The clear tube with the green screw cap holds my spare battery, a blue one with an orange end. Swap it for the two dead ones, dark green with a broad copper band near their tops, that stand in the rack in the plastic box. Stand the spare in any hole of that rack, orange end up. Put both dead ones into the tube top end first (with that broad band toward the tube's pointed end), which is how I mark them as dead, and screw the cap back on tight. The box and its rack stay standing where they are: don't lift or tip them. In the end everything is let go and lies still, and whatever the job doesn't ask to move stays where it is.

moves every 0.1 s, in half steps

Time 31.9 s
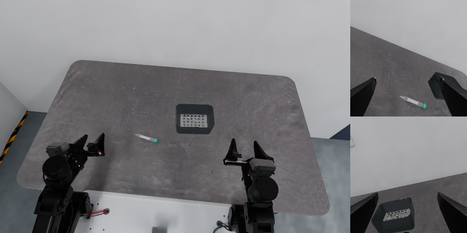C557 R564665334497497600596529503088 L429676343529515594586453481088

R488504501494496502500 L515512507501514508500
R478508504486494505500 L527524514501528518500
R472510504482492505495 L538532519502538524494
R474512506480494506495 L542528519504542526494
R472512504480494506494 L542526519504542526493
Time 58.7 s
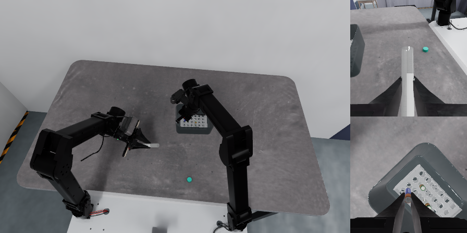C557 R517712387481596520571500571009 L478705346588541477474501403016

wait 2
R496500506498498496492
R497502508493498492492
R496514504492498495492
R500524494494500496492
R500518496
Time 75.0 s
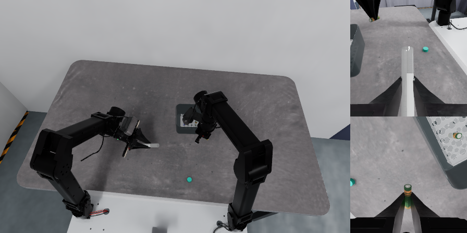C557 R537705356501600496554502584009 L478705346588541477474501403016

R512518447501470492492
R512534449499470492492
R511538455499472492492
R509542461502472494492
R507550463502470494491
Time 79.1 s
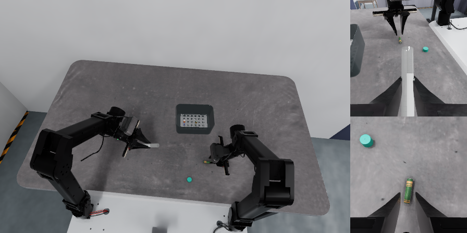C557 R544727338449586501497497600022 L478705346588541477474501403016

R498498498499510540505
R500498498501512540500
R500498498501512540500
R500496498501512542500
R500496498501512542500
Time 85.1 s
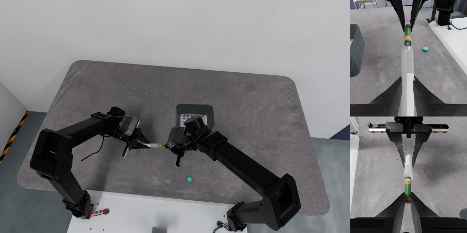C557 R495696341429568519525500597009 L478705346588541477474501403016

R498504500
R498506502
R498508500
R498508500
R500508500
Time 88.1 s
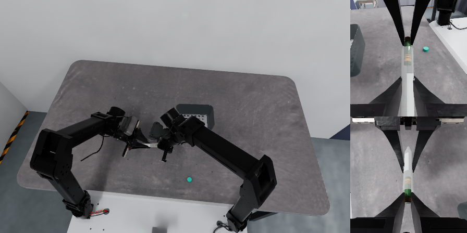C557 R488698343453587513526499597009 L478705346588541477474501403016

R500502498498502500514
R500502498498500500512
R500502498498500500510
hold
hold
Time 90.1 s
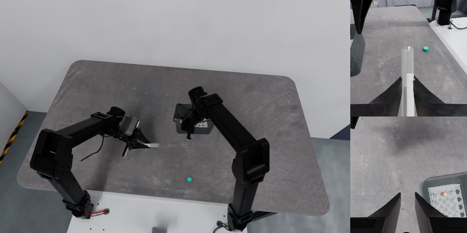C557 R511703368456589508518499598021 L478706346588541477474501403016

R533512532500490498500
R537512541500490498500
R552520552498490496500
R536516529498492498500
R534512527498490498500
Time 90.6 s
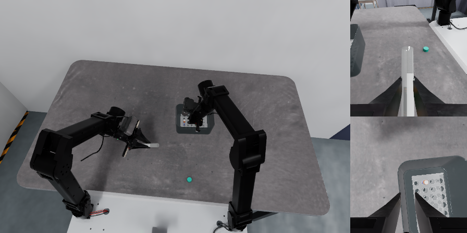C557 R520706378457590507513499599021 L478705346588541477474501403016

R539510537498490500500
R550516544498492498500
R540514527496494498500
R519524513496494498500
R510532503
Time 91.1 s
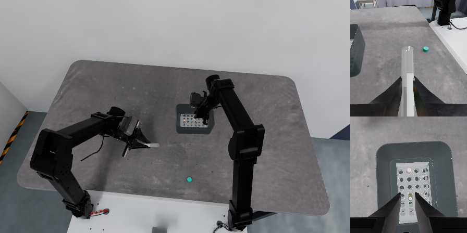C557 R528709386458591505509498600021 L478705346588541477474501403016

R508536503
R508532503
R506526504
R504524502
R504520502
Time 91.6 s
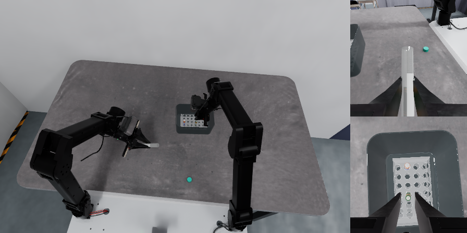C557 R529714388458591505509499600021 L478705346588541477474501403016

R504522500
R506522500
R504520500
R504512498
R502508496
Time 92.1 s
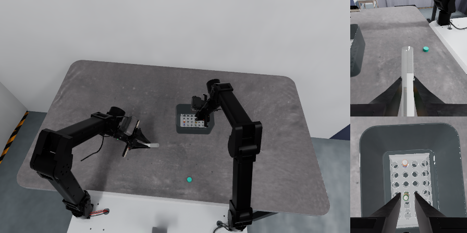C557 R530717388458591505509499600021 L478705346588541477474501403016

R500506494
R500506494
R500506496
R500504496
R502504496
R502502498
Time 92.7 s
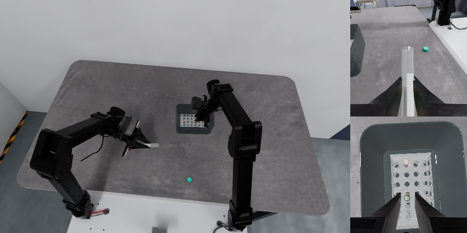C557 R530718388458591504508500600021 L478705346588541477474501403016

hold
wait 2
R502518498
R504536498
R504532500
R502516504
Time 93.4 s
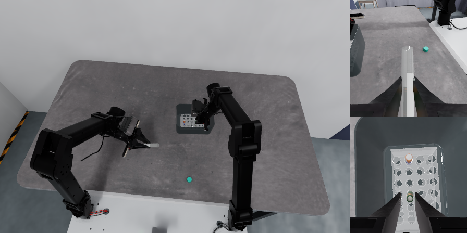C557 R531723387458591503508501600021 L478705346588541477474501403016

R500506504
R500504502
R502502502502500500479
R502502502502500500479
R500500502502500500491
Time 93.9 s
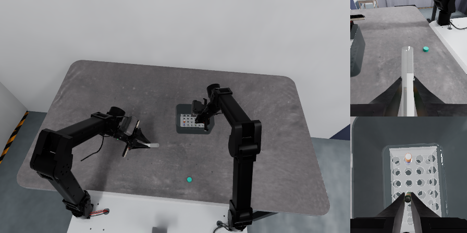C557 R531723387457590503508500600010 L478705346588541477474501403016

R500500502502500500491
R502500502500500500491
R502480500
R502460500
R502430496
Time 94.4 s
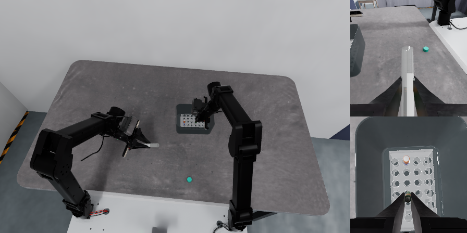C557 R531719388457590504508499600005 L478705346588541477474501403016

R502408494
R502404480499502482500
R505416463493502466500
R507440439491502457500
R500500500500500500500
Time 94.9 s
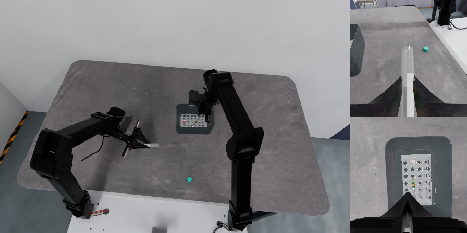C557 R530700383471596504507498600000 L478705346588541477474501403016

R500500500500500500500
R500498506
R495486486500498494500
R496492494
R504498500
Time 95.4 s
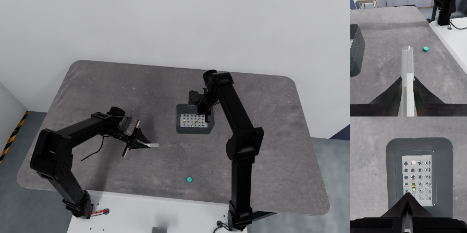C557 R530701383471596504506498600000 L478705346588541477474501403016

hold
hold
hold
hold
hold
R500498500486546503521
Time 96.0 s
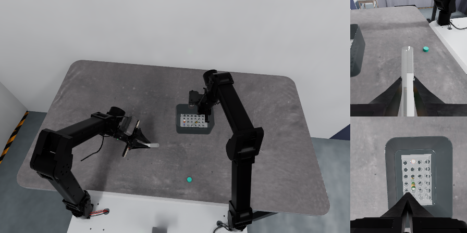C557 R530701384471596504510499599003 L478705346588541477474501403016

R500498500472590506521
R500500500464618507515
R500502500460626507500
R498502500460628507500
R500502500460628507500
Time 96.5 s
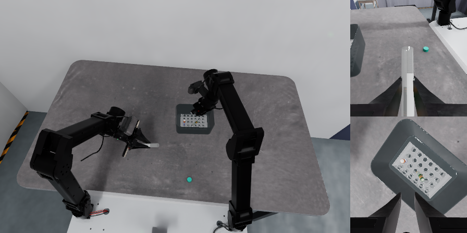C557 R531700383472596504582522552020 L478705346588541477474501403016

R500504502460628507500
R500504502460628507500
R498504502460628507500
R498504502460626507500
R500506502462626507500
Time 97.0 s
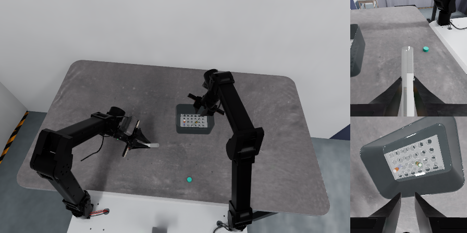C557 R531700383471596503585527455020 L478705346588541477474501403016

R502506504462628507500
R502504504462628505500
R502500504462628505500
R505522512477590492500
R508546519492550475500
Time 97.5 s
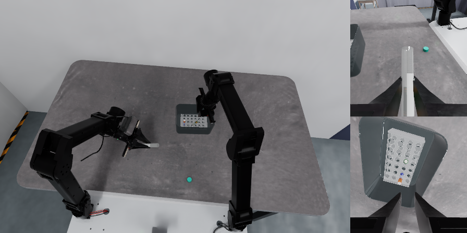C557 R531702384474596504520510402020 L478705346588541477474501403016

R507542515498518476500
R507544512498512476500
R511540511500512476500
R511544511500510474500
R507530508501506482500
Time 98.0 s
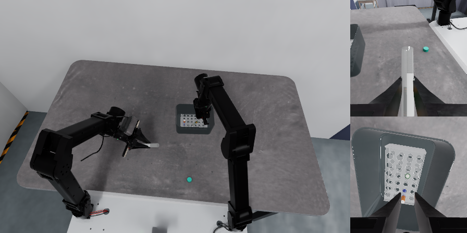C557 R531710386490599505512506401020 L478705346588541477474501403016

R508526505501506484500
R508526503501506484500
R506528502499504484500
R504526500499504486500
R506524502499504486500
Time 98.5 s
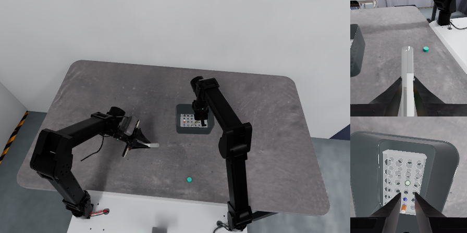C557 R532714387498600505508506400020 L478705346588541477474501403016

R506522502501504486500
R506522502501504486500
R506516502501502488500
R506512500499500492500
R506510500500500494500
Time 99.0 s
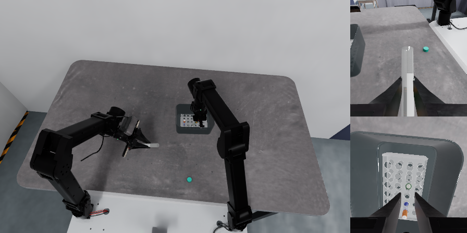C557 R532717387502600506506506400020 L478705346588541477474501403016

R506508500
R506508500
R506506500
R504504500
hold
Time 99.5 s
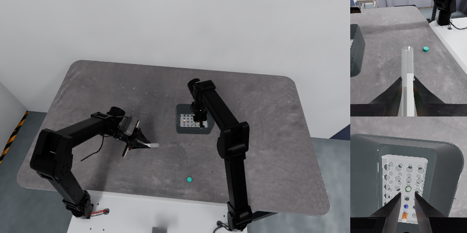C557 R532717387504600506506506400020 L478705346588541477474501403016

hold
hold
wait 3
R498512500
R496520500498502500500
R494522502
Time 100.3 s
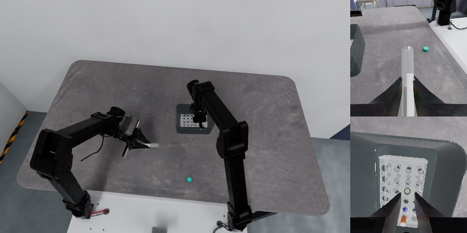C557 R532720387505600505506505400020 L478705346588541477474501403016

R496518502500504500500
R498514502
R498514502
R500510502
R500510502
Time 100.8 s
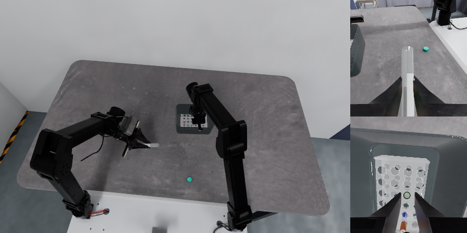C557 R532723387505600505505505400020 L478705346588541477474501403016

R500508502
R500506502
R500504502
hold
hold
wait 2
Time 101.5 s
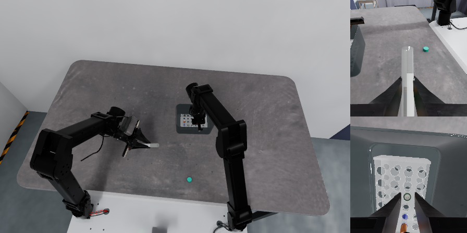C557 R532724387505600505505505400020 L478705346588541477474501403016

R500502500500500500480
R500502500500500500480
R500502498500500500491
R502502496498500500491
R500502496498500500491
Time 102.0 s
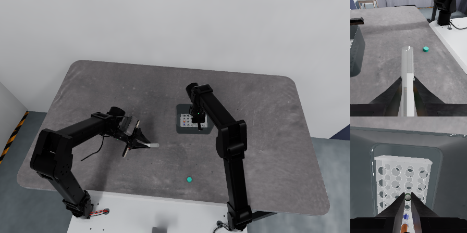C557 R532724388505600507505506400009 L478705346588541477474501403016

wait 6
R502498498498500496492
R502494498497500492492
R504490500499500486492
R506486502503500484492
R508480505505500488492
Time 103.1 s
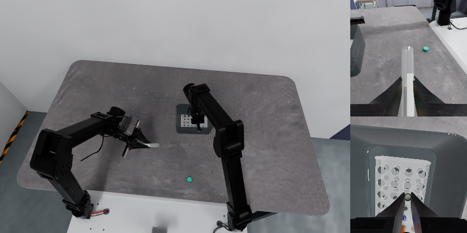C557 R532724386512599503505502400009 L478705346588541477474501403016

R511474509505500492492
R513470511506502496492
R515468509506502496492
R517466511506500498492
R517462511506500498492
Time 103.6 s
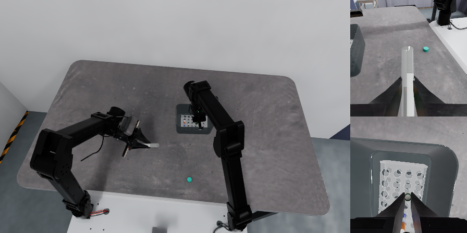C557 R534719385515599502505501400009 L478705346588541477474501403016

R517460511508500499492
R517460509508500499492
R511470511508500499492
R507480512506498500492
R505486512506498500492
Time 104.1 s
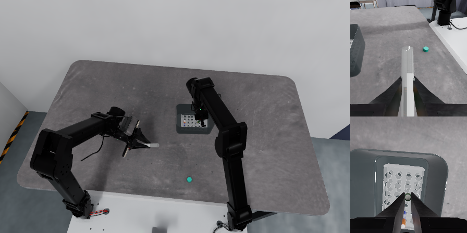C557 R536715385515599502504502400009 L478705346588541477474501403016

R503488512506498500492
R503490512506500500492
R503492512506500500492
R503494510
R503494508
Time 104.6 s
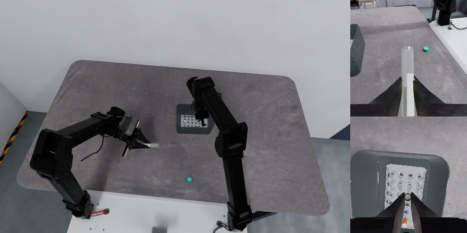C557 R536714386515599504505503400009 L478705346588541477474501403016

R502496504
hold
hold
hold
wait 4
R500464500
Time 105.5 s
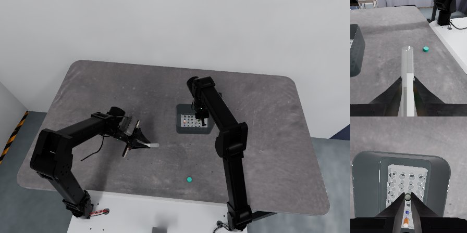C557 R537714387515599505505504400009 L478705346588541477474501403016

R500430500502500500491
R502446494494452494491
R501486488481406489491
R497508492475378488491
R496506496477370490491
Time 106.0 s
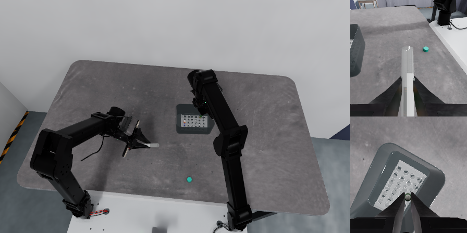C557 R537704387516599506555496416009 L478705346588541477474501403016

R496504498483396493491
R496502500492426495491
R496500500490414495491
R494498504485390493491
R493484485487402493491
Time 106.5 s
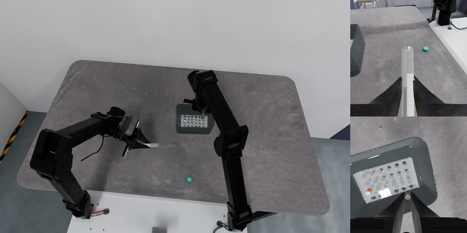C557 R538704387516599506594486469009 L478705346588541477474501403016

R495468466489428493491
R494468450492446495491
R496478442492452495492
R495494440487454493492
R494498442487456491492
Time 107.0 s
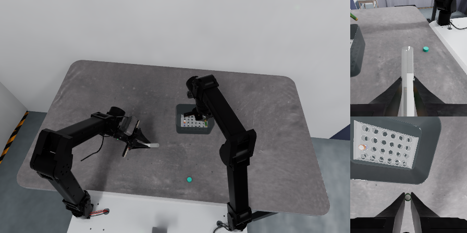C557 R538699373521598503596479519009 L478705346588541477474501403016

R494500442485458489492
R493502440483458489491
R495502438483458489491
R497500436485458489491
R497504438483460489491
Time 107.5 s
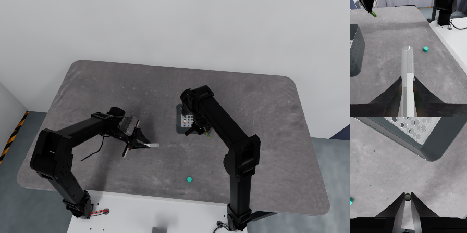C557 R539700358531595499581474552009 L478705346588541477474501403016

R495510440481460489491
R496526444477462488491
R496536446475464486491
R497546456473466486491
R495550464473466488491
